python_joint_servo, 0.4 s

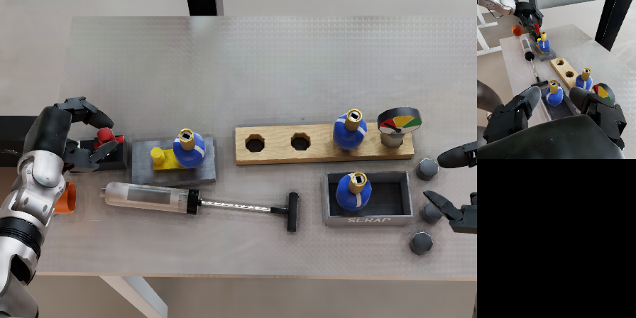R joints 2 -24 -25 -33 -14 52 33, 270 -219 185, 39 82 -42, 90 -43 -1, 37, tips -13 59 130, -14 105 127, -47 42 59. L joints -38 49 -50 41 -35 2 10, 376 217 76, 24 -74 -63, 95 31 1, 21, tips 6 70 123, 7 98 130, 45 42 56. Camera 8 -4 865, 39 4 -92, 2 -100 -3
right.servo_j([0.029, -0.419, -0.441, -0.577, -0.242, 0.912, 0.582])
right.gripper.move(0.037)
right.move_thumb(-0.013, 0.059, 0.130)
right.move_index(-0.014, 0.105, 0.127)
right.move_middle(-0.047, 0.042, 0.059)
left.servo_j([-0.656, 0.847, -0.878, 0.713, -0.607, 0.035, 0.182])
left.gripper.move(0.021)
left.move_thumb(0.006, 0.070, 0.123)
left.move_index(0.007, 0.098, 0.130)
left.move_middle(0.045, 0.042, 0.056)

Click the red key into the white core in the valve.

right.gripper.move(0.042)
right.move_thumb(-0.013, 0.060, 0.130)
right.move_index(-0.013, 0.104, 0.126)
left.servo_j([-0.656, 0.905, -0.868, 0.608, -0.627, 0.114, 0.185])
left.gripper.move(0.006)
